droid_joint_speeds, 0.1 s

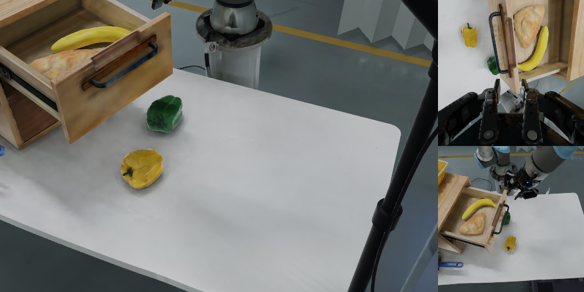R joints 146 -113 -46 -130 74 56, 473 334 426, 6 -42 -91, 6 -90 42, 36. Camera 895 1075 929, -42 -54 -73, -79 61 0

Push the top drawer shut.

[-0.02, -0.08, -0.24, 0.30, -0.04, -0.07, 0.60]
